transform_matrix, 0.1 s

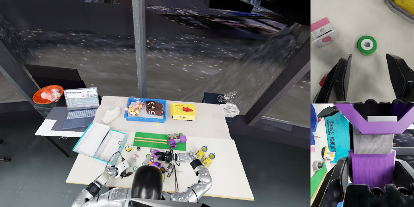R 253 -12 164, -4 100 -1, 0 1 100, 51. L 190 146 38, 38 -64 -67, -85 -52 1, 43. Camera -85 -15 1019, 67 5 -74, 11 -99 3
right matrix: -0.999 -0.002 -0.041 0.253 -0.041 0.013 0.999 -0.012 -0.001 1.000 -0.013 0.164; gripper: 0.051
left matrix: 0.356 -0.854 0.380 0.190 -0.569 -0.521 -0.636 0.146 0.741 0.010 -0.671 0.038; gripper: 0.043

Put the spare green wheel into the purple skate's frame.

right matrix: -0.999 -0.001 -0.041 0.253 -0.041 0.013 0.999 -0.012 -0.001 1.000 -0.013 0.164; gripper: 0.010
left matrix: 0.356 -0.853 0.381 0.194 -0.569 -0.521 -0.636 0.138 0.741 0.010 -0.671 0.030; gripper: 0.044
